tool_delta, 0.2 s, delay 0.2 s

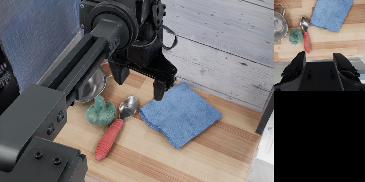R 5 465 358, 2 100 1, 87 -1 -49, 50. Camera 626, 0 81 59, 100 0 0

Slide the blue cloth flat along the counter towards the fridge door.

R560540597501497502500
